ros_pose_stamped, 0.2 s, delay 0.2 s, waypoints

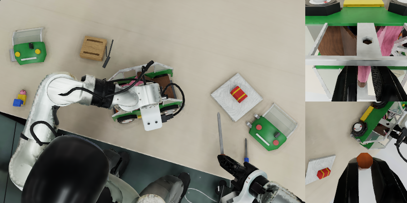R 197 -259 189, 37 68 -63, -7 70 71, 16. L 296 -10 125, 25 15 -96, -56 83 -2, 16. Camera 55 -128 928, 28 11 -95, 36 -93 0
right_pose: {position: {x: 0.1971, y: -0.2593, z: 0.1888}, orientation: {x: 0.042, y: 0.903, z: 0.386, w: 0.185}}
right_gripper: {position: 0.0158}
left_pose: {position: {x: 0.2960, y: -0.0100, z: 0.1254}, orientation: {x: -0.290, y: 0.945, z: 0.036, w: 0.145}}
left_gripper: {position: 0.0159}

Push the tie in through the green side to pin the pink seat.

right_pose: {position: {x: 0.1650, y: -0.1991, z: 0.1796}, orientation: {x: 0.042, y: 0.843, z: 0.523, w: 0.122}}
right_gripper: {position: 0.0000}
left_pose: {position: {x: 0.2959, y: -0.0102, z: 0.1253}, orientation: {x: -0.292, y: 0.944, z: 0.040, w: 0.147}}
left_gripper: {position: 0.0000}
